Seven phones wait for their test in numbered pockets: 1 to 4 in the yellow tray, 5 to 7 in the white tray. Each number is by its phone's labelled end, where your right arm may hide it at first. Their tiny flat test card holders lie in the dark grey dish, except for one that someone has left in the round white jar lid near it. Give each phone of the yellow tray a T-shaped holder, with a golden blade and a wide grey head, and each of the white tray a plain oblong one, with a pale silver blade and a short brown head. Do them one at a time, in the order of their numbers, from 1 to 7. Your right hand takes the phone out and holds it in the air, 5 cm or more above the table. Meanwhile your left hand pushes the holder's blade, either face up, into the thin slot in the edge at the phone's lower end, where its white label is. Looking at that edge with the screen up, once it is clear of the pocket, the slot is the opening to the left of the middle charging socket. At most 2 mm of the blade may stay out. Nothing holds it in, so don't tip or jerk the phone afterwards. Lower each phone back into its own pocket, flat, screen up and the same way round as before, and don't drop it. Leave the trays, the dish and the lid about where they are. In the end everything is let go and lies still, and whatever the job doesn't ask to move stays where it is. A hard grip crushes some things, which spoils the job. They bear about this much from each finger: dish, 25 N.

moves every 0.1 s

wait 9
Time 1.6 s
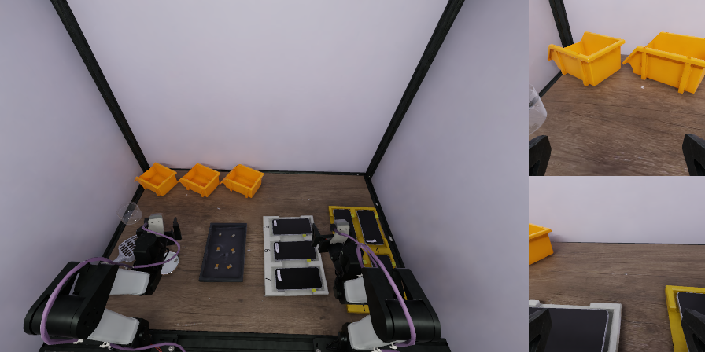C547 R561685362491517598599512507088 L405684365479524595598510519088

R505503493492501499500 L505501496498501500495
R510506487485501499500 L511502493496502500495
R515506480478502498500 L520504486492503499494
R518509478474502497500 L528504480489504499494
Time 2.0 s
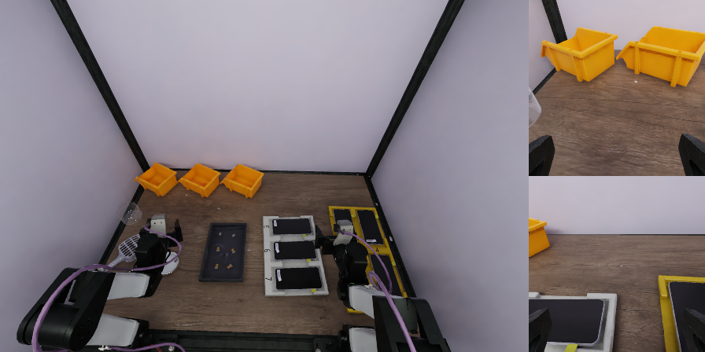C547 R564683358494525597599512503088 L409684364482528594598511515081

R517520478468500497500 L532508474485504498494
R515527476464499497500 L531515470482503499494
R514531472462499498500 L530522469479502499494
R512527469464499498500 L530524469477501500494
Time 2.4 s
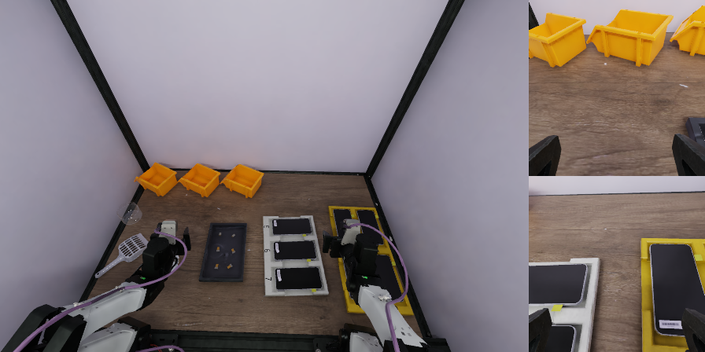C547 R570686352498551586599510496088 L422685356492540591599511504073

R512521468466498498500 L529520470477501500494
R512517468467498498500 L530512473479501499494
R513513469468498498500 L529507473481500499494
R513512469468499499500 L529507472482500499494
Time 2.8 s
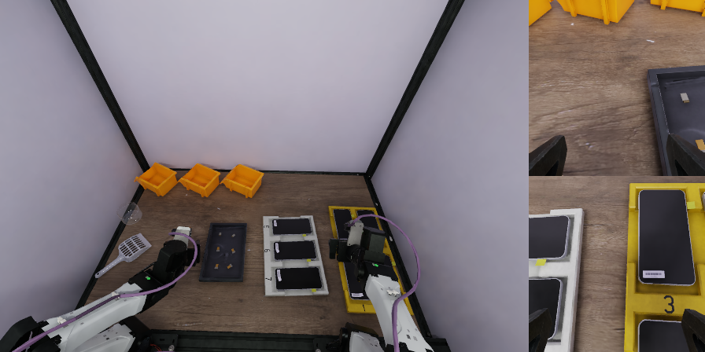C547 R575689345500572570600507493088 L432689348498555583599511495066

R514514467468499499500 L529508471482500500494
R515513466468500498500 L529506472482500500494
R516510466469500497500 L528505474483499500494
R517508467469500497500 L528505474483499500494
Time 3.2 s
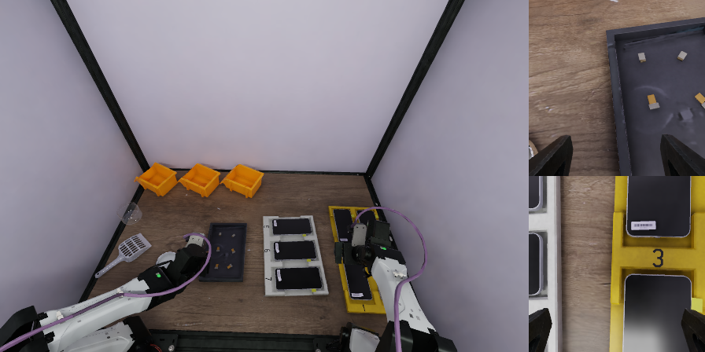C547 R579693337501590543599504490088 L446693339504571570599509486057

R518507467469500497500 L525504476485499500494
R519506466469501497500 L523503477486499500494
R513504473477500497500 L514499486491498499494
R513503472477500497500 L512501489492498499494
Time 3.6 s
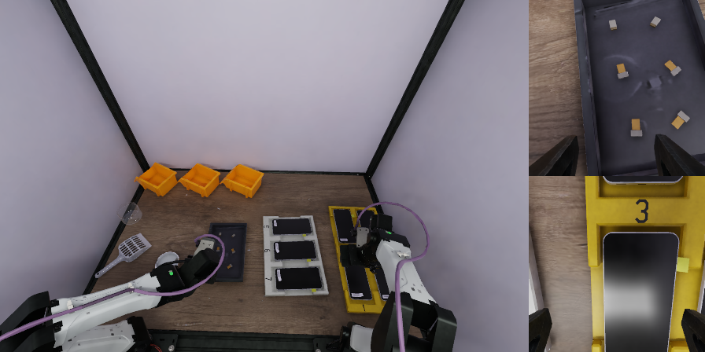C547 R584695330503598518599499488088 L452695332504579561598508482049

R513502474478500497500 L510502492494498498494
R512499479481500498500 L510501494495499498494
R510503483485500498500 L509501497497499498494
R507505485490500499500 L507499500499499498494
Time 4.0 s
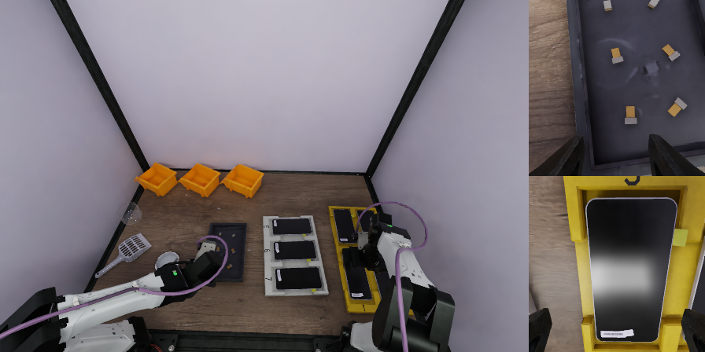C547 R586697326504600503599496488088 L453698330504582557598508483041

R506506488492499499500 L506500502500499498494
R505507490493500499500 L506500502500499498494
R504507491494499499500 L506499503501499498494
R503508492495499500500 L506500503501499498494
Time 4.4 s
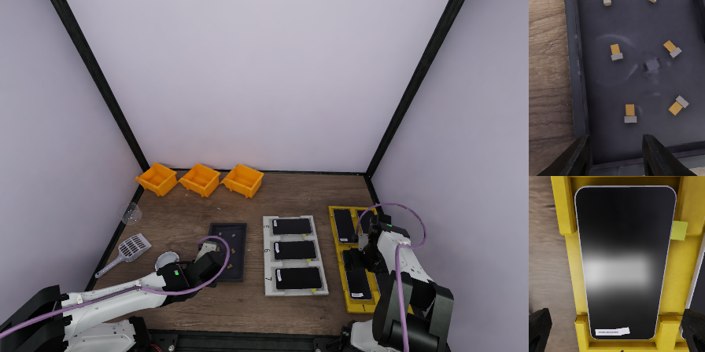C547 R587698325505600499599495489088 L454699330503583556598508483033

R502509493496499500500 L506501503501499498494
R501511493496500500500 L505501502501499498494
R501509493496500500500 L504501502501499498494
R501506493497500500500 L503500502501499498494
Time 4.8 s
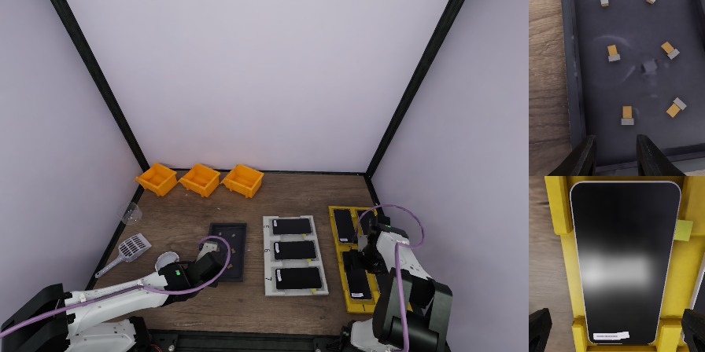C547 R588700324505600498599495489088 L454699330504582556598507483025

R501504494 L503500501
R501503494 L502500501
R501503493
R501502493
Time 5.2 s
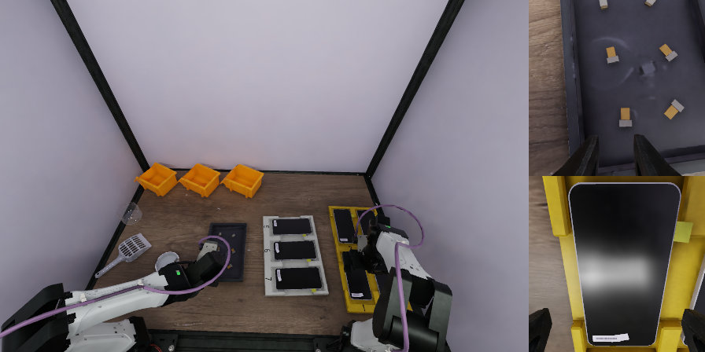C547 R588701324505600498599495489088 L455699330504582557598506484023

R501502494
R500501494
R500501496
R499501496
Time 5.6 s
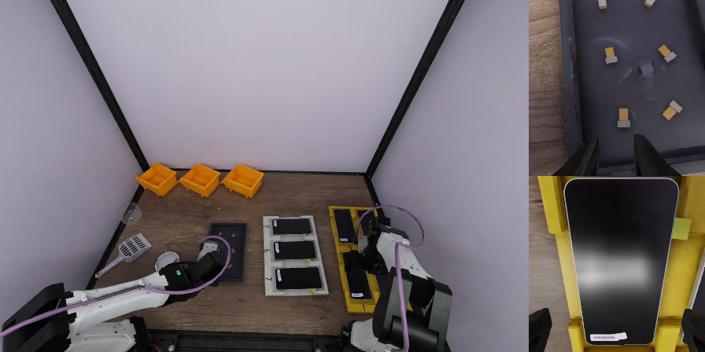C547 R588701324506600498599494489088 L455699330505582557599506484023

R499501497
R499500498
hold
hold
hold
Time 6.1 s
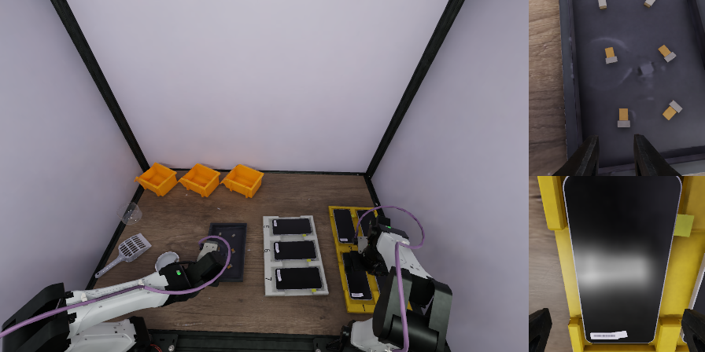C547 R588701323505600497599494489088 L455699330505582557599506484023

hold
hold
R502506505503500499500 L503505504497500499500
R503511508506500498500 L506509509494500498500
R503517509506500498500 L508512513492501497500
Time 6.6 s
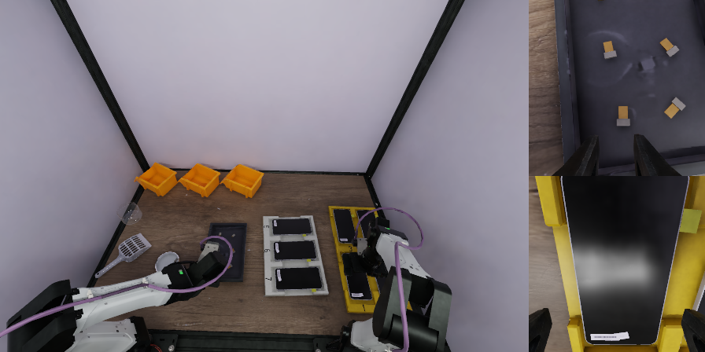C547 R588703322505600496599495489088 L455703330503584553598507484023

R504518512507500498500 L511509516492501495500
R505514514507500498500 L515499517495502493500
R505511514506500498500 L518494516497503493500
R504506512505500498500 L515494511498503495500
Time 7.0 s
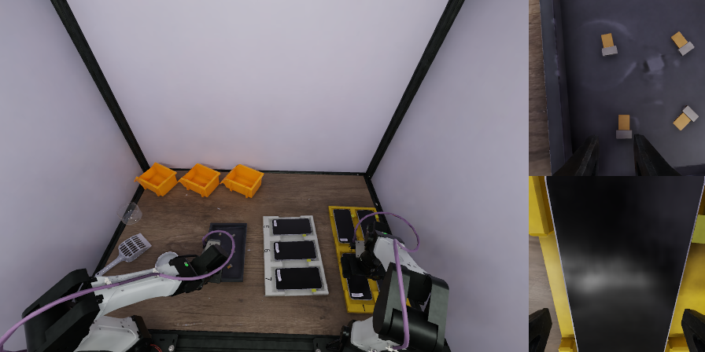C547 R588708323506600498599494489088 L456707333504588547599503485023

R504502511505500498500 L511496508499503497500
R503500508504500499500 L508498506499502499500
R502500507504500499500 L507498506
R502500506503500499500 L506498506500501499500
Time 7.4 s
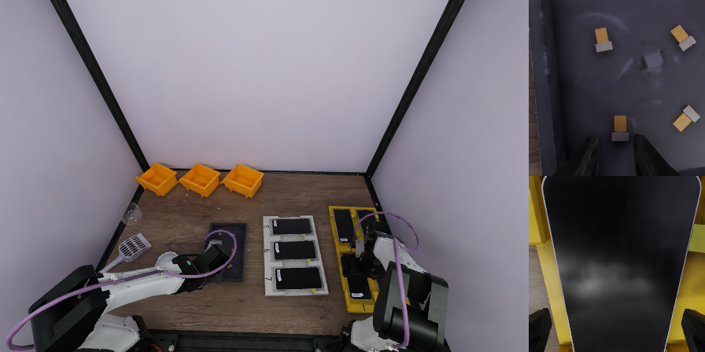C547 R588708324506600499599494489088 L456709333504590544599504484023

R502500506503500499500 L507497506500502499500
R502499506503500499500 L507496506
R501499505 L506497506500502499500
R501499503 L506497506
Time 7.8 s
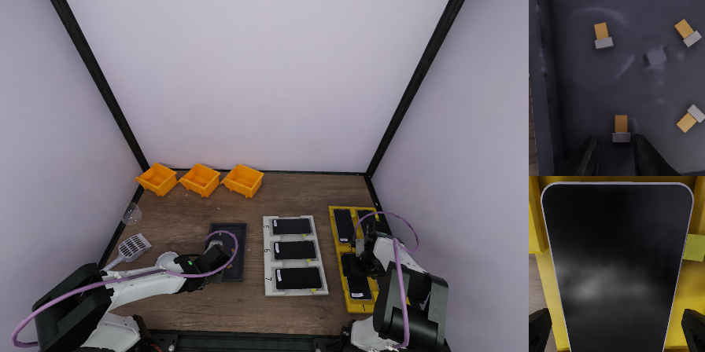C547 R589708325507600501599493489088 L456710333503590544599505484023

L506497505500502499500
L506497505500501499500
L506497505
L506497505499501499500
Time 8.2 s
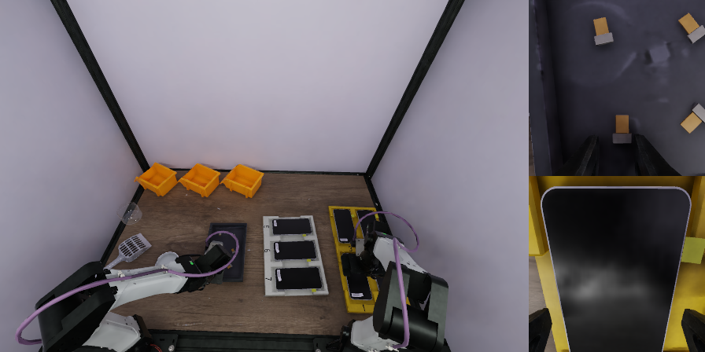C547 R589708325507600502599493489088 L456711332502590543598506484023

L506496505
L506496505
L506497505499501499500
L506498504
L505498504
L505499504499501500500
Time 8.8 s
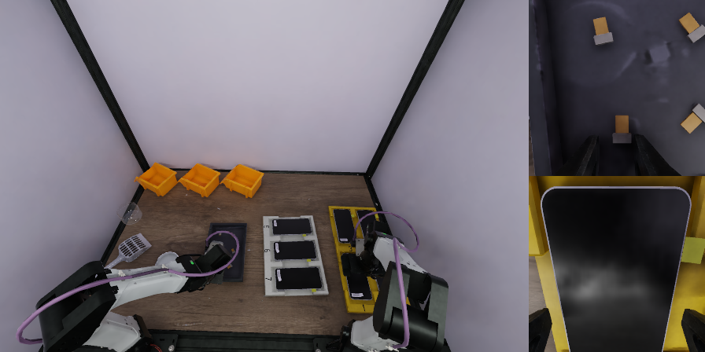C547 R589708325507600502599493489088 L456711332502591542598506483022

L505499504
L505499504
L505499504
L505499504
L505499504
L505499504
L505499504
L505499504
L505499504
L505497505
L505496505500501499500
L506491507502501497500
L508487508503501496500
L507487507503501495500
L507487507504501495500
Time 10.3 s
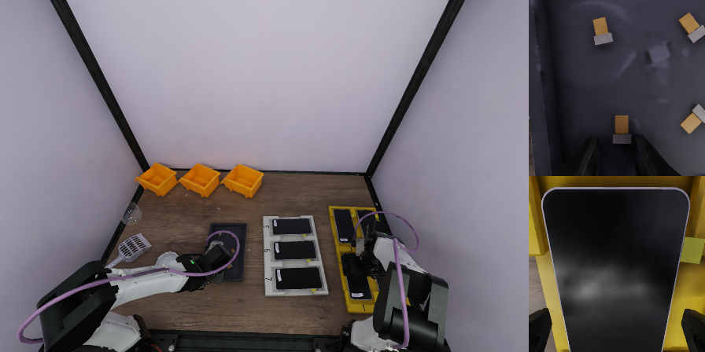C547 R589708326507600502599493489088 L456711333502591542598506483022

L507487507503501495500
L506489506503501496500
L504491504502501497500
L504492504502501497500
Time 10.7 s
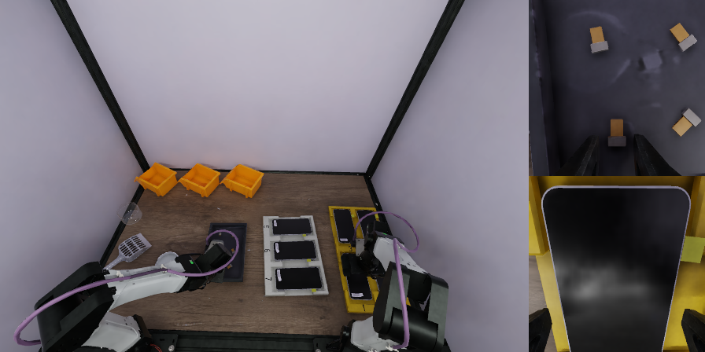C547 R589708325507600502599493489088 L457709333504590544599504483022

L503492504501501498500
L502494503
L501497502
L502498502
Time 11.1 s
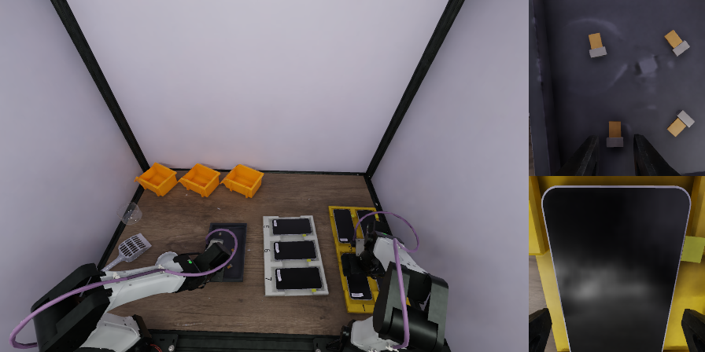C547 R589708325507600502599493489088 L457708334505590544598503483022

L502498502
L502498502
hold
hold
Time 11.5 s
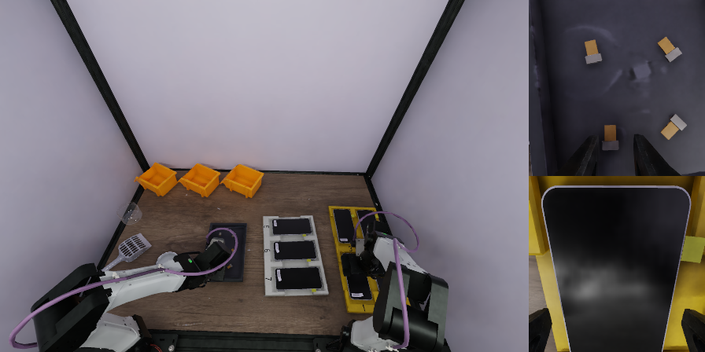C547 R589708325507600502599493489088 L458707334506589545598502482022

L498502499
L498502499
L498502499
L498502498
L499502498
L499502499
hold
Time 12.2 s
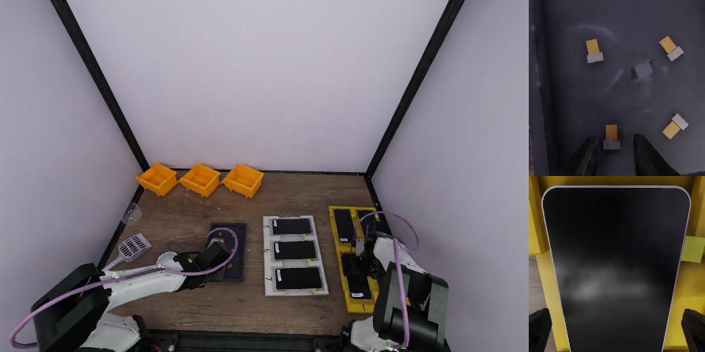C547 R589708325507600502599493489088 L458708334506589545598503483022

hold
L499502499
L499503499
L498504499499500501500
L498505499
L498506499498500502500
L498506499
L498505499
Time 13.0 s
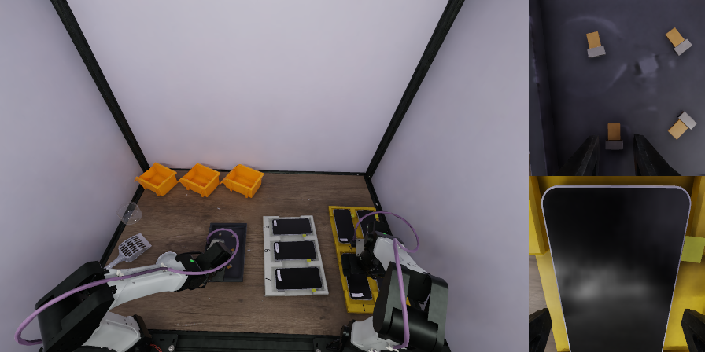C547 R589708325507600502599493489088 L457709334504590543598504483022

L499504500
L499503500499500501500
L499504500
L499504500
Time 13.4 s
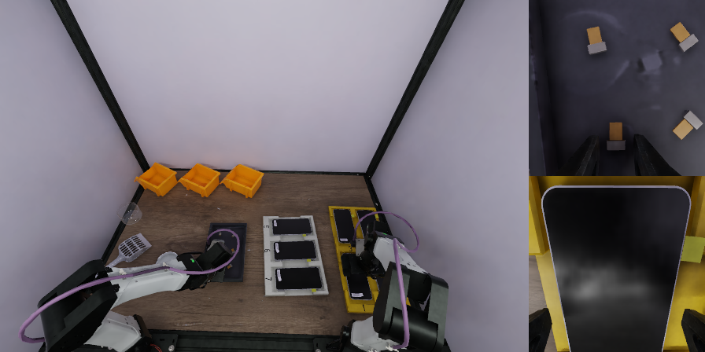C547 R589708325507600502599493489088 L457711334503591542598505483022

L500502500
hold
L500501500
L500502500499500500500
L500502500
L500502500
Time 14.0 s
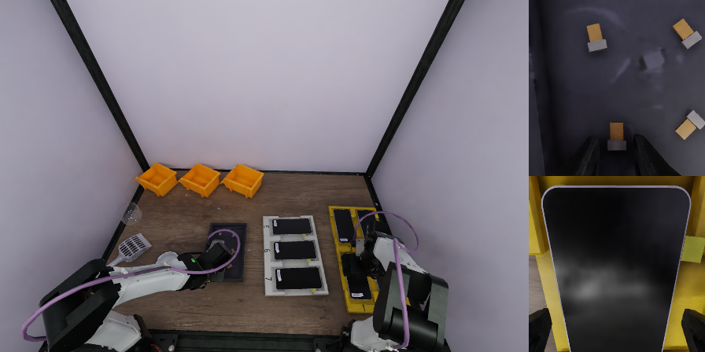C547 R589708325507600502599493489088 L457711333502591541598505483022

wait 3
R500502501499500500500 L500501500500500500495
R500504502 L500501500500500500495
R500507502497500501500 L500501500500500501494
R500509501496500502500 L498501500501500501494
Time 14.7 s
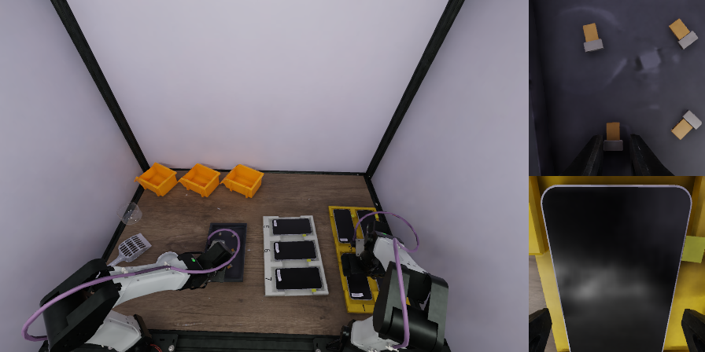C547 R589709325507600501599493489088 L458711333503591541598504482016

R500510502496500502500 L498501500501500501494
R501508503496500501500 L497501500501500501495
R501505505 L497501500501500501495
R502503506 L497501499501500501495
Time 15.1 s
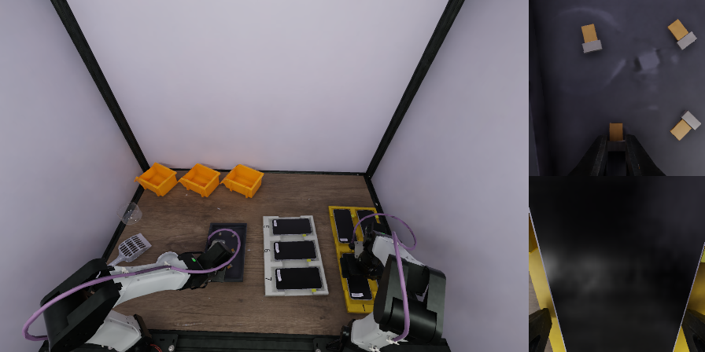C547 R588711324505600497599494489088 L458711334503591541598504482011

R502501507 L497501499501499501495
R502500508 L497501499501499501507
R502500508 L498501499
R502500508 L498502499
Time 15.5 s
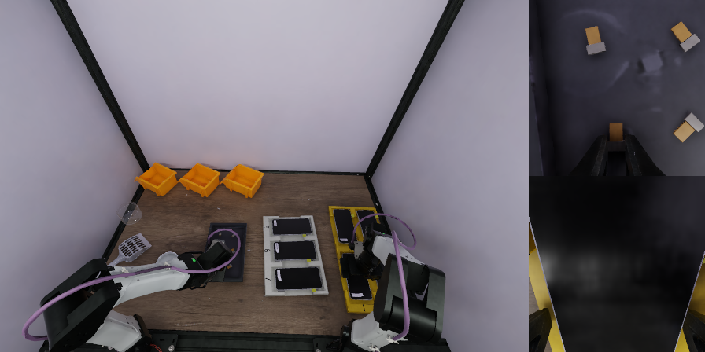C547 R588712324505600496599495489088 L457711334502591542598505483011

R502500507 L499502498
R501499506 L500501498
R501499504 L500501498
R501499503
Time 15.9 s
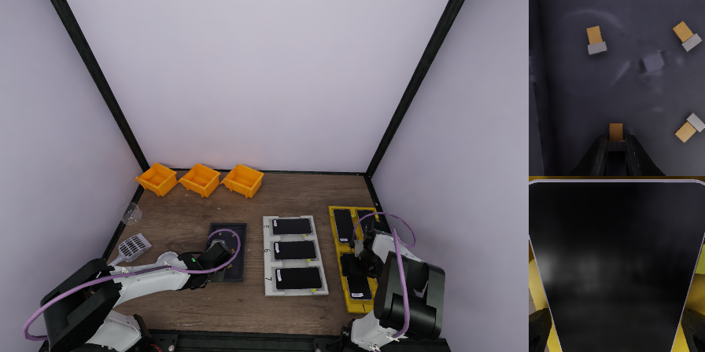C547 R589712325505600496599494489088 L457711334502591542598506483011

hold
hold
hold
hold
hold
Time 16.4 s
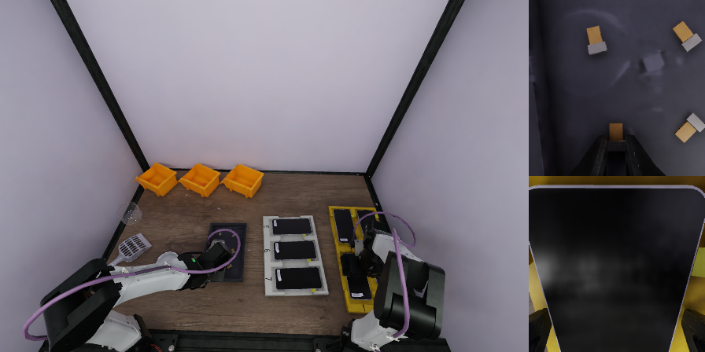C547 R589711326506600497599494489088 L457711334502591542598506483011

R499501500500500501460 L500499500
R499501499500500501460 L500496501501500499500
R500496500500500501460 L501491502502500497500
R500491500500500501460 L502487503503500496500
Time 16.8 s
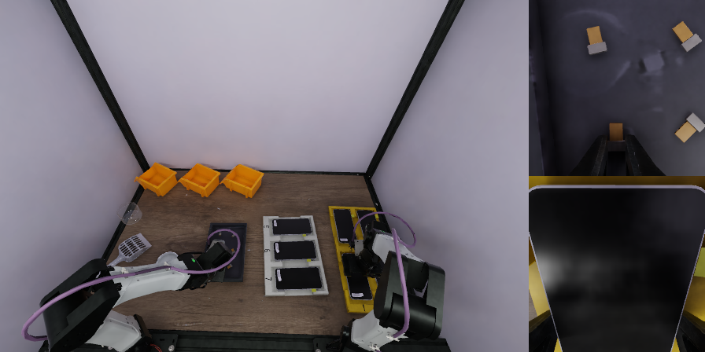C547 R589711326506600497599494489076 L457711334503591542598505483011

R500477500500500501460 L503482501503504497500
R499465500 L503478501502507497500
R488459501500503501490 L502476500500512499500
R476459502500506501490 L501476498498515501500
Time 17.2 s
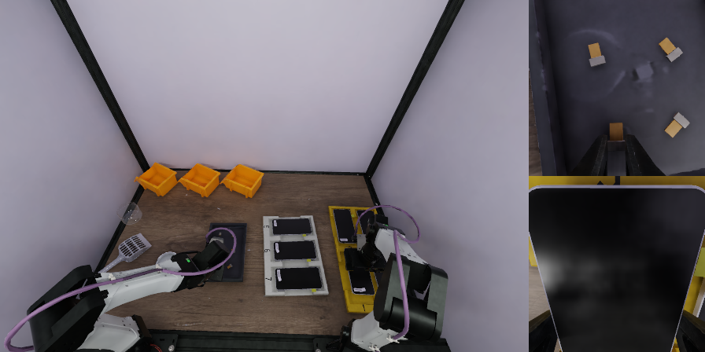C547 R589704329506600498599494488076 L457706335506589545598504478011

R463468504499509501490 L505478497496516501500
R455478505498512501490 L510479498496516500500
R454486506498515501490 L515477501497515499500
R456489506499518501490 L518477503498515498500
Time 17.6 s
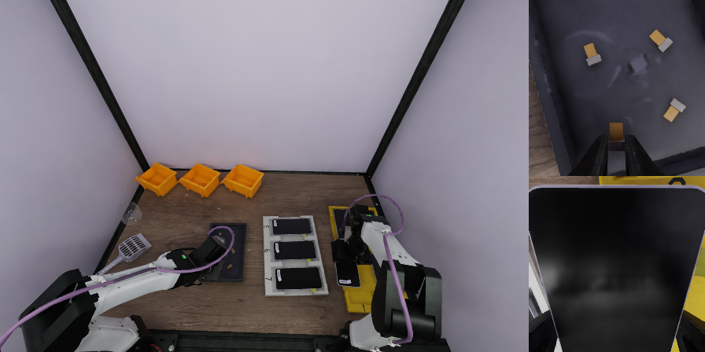C547 R576698333506600498598494482076 L457703334508591541594507467011

R457490509499519501490 L519477503498514498500
R458491511499519501490 L520477504498514497500
R471494507498515501490 L516481504499511497500
R471494506498515500490 L516483503498511498500
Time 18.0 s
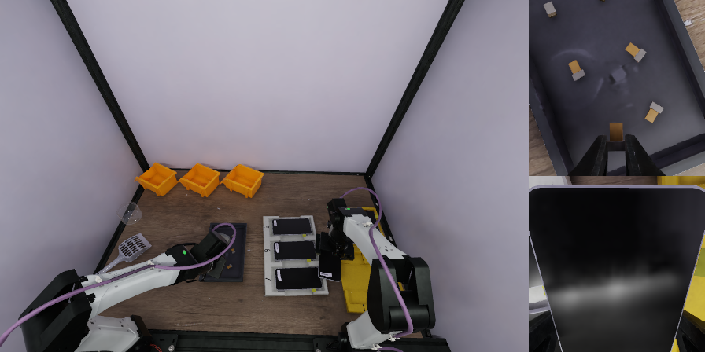C547 R563697337505600497595494471076 L461700335512591540590506458011

R469493507499516500490 L516485503498512499500
R461492510499517500490 L519483504497513499500
R469493507499513500490 L517484504498510498500
R471493507499514500490 L517484504498511498500
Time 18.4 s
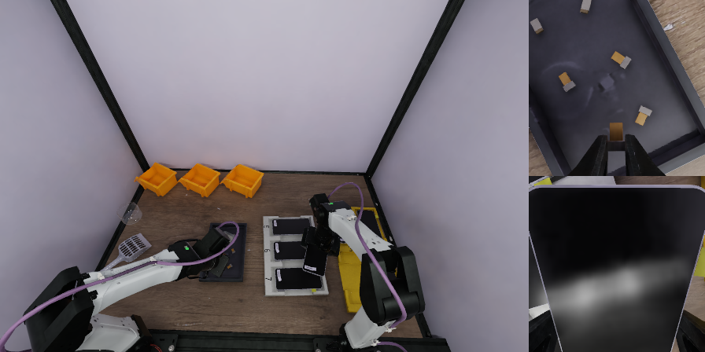C547 R552696340505600497592494462076 L463698336514591538587507451011

R471493507499515500490 L517485503497511498500
R464492510498516500490 L519483504497513498500
R457492511499515500490 L521482505497513498500
R457492511499516500490 L520482504497514498500
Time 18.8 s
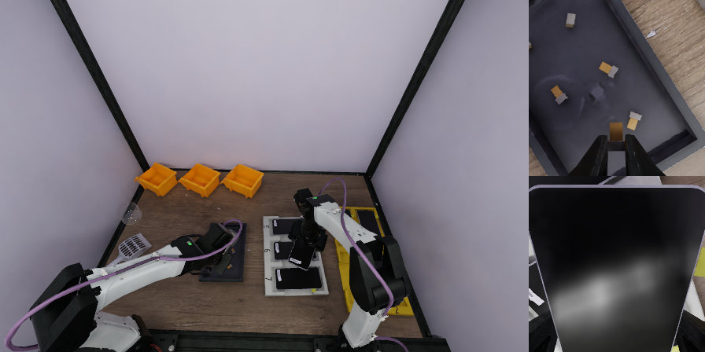C547 R540695345504600497587495450076 L467696337517592536582507443011

R459491510498518500490 L520482503497514498500
R474493504498514499490 L516485502497511498500
R474493504498514499490 L516485502497511498500
R473493503497514499490 L516485502497511498500
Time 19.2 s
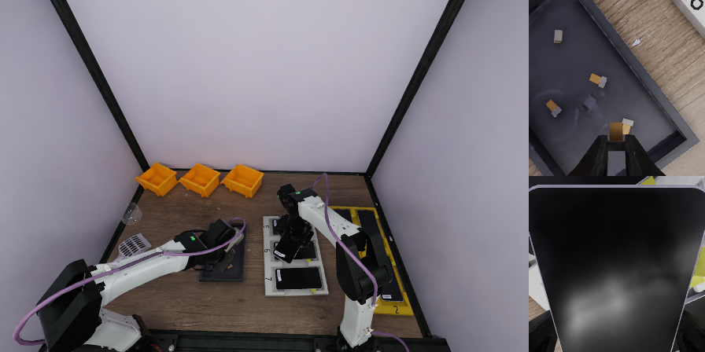C547 R528694349503600496580495440076 L470694338519593533576507435011

R466491507498515499490 L518484504497513498500
R462491509498514499490 L519483506498511497500
R468492506498513499490 L519485506498510497500
R476493502497513498490 L517486505498508497500
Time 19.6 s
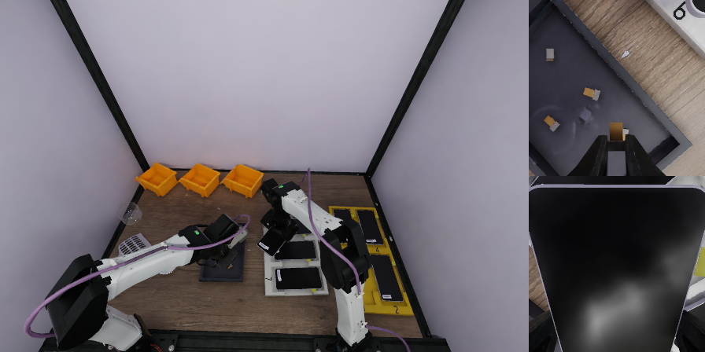C547 R515692354502600497573496432076 L474692340520593531571507430011

R486494499497511498490 L515487503498507497500
R490494497497509498490 L513488503498505497500
R492494497497507498490 L513488503498504497500
R493494497498506498490 L513488503498503497500
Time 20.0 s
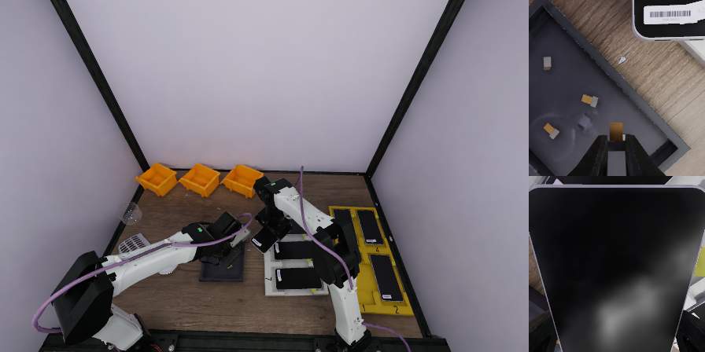C547 R510692356502600495567495426076 L476692341520593530569508428011

R493494497498505498490 L513488503498503497500
R495495496498504498490 L512488502498503496500
R497494496498503498490 L511488502498503496500
R497495497498502498490 L512488502498503496500
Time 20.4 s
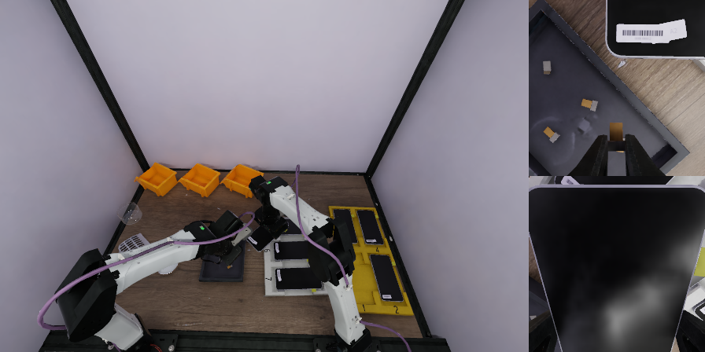C547 R507692357502600495564495424076 L476692342520594529569507428011

R497495497498502498490 L512488503499503496500
R498495496498502498490 L512488503499503496500
R500495495 L511489501499503496500
R502495494 L510488501499503496500
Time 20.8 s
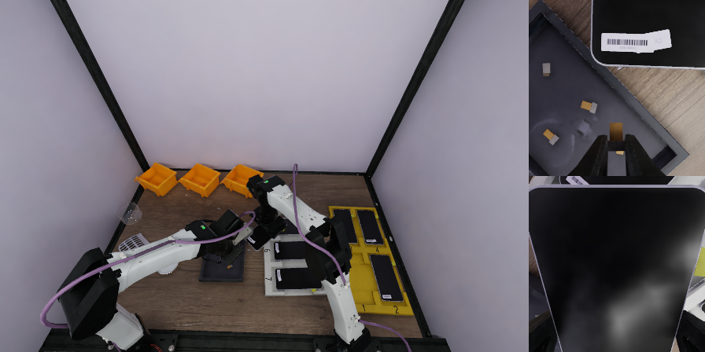C547 R505692357502600494563495423076 L477692343520594529569507428011

R503495494 L510488501499503496500
R503495495 L510488501499503496500
R503496495 L509489501499503496500
R503496495 L505494500499502498500
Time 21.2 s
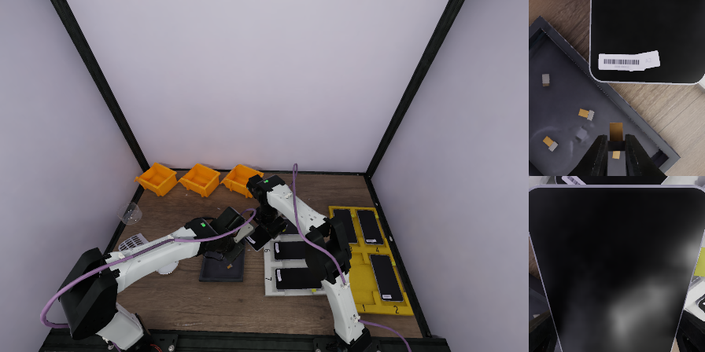C547 R506691357503600493563493422076 L480689343524593529568505426011

R502497497 L501500498
R502497498 L499502498
R501497500
R501497501
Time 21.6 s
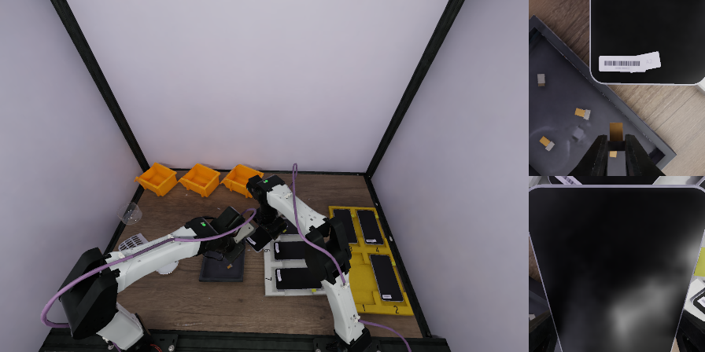C547 R506691356504600492563492423076 L480689343524593527567504426011

R500498501
R500498501
hold
hold
L500500502501500499490
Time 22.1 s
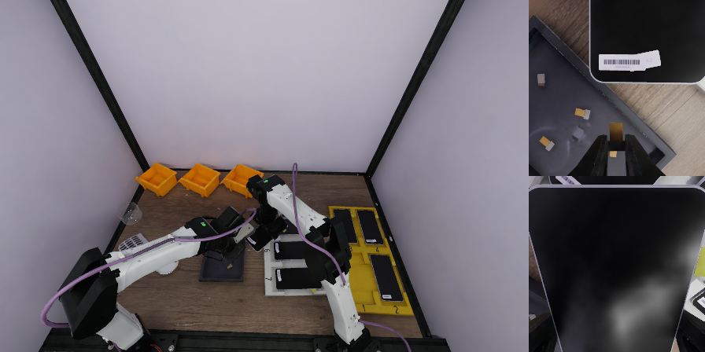C547 R506691356504600492563492423076 L480689343524593527567504426011

L501500503502501498490
L502501503502501496490
L503501503503502495490
L504502503503503494490
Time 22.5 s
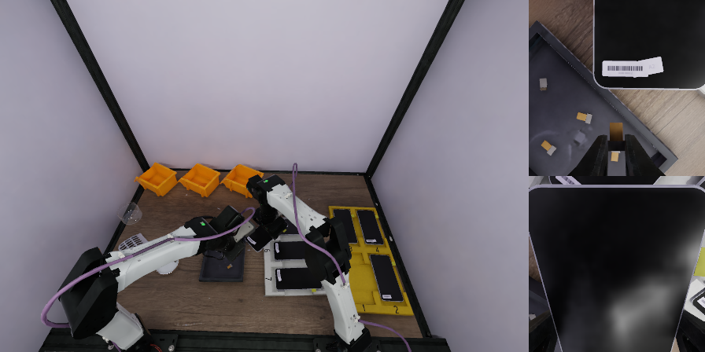C547 R506691356504600492563492423076 L480689344526592528567504426011

L504502501504504494490
L505500501504504494490
L505499502505504493490
L505496502505503493490
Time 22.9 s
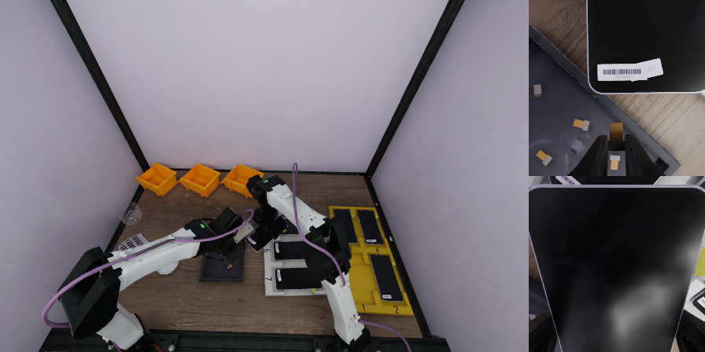C547 R506691356504600492563492423076 L481691344530591528565503424011

L504496502505503493490
L505494502505503493490
L505494502505503493490
L504494501504503494490
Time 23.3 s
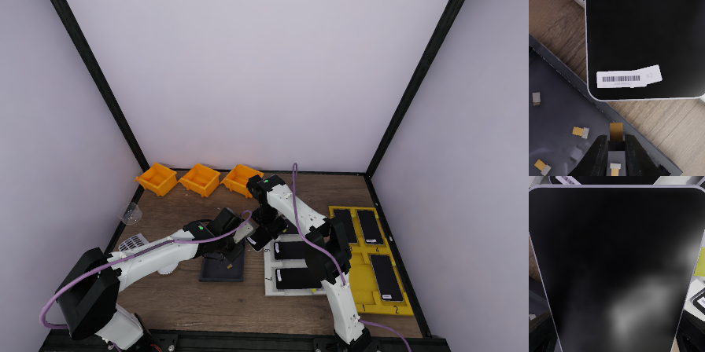C547 R506691356504600492563492423076 L482691345533589530563502423011

L503495500504502495490
L502495500503502496490
L501495499503501496490
L501495499502501497490
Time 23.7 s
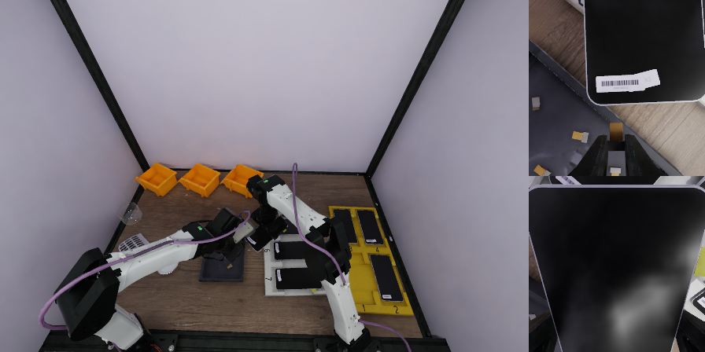C547 R506691356504600492563492423076 L482691345535588531563502422011

L501496499502501497490
L501496500
hold
hold
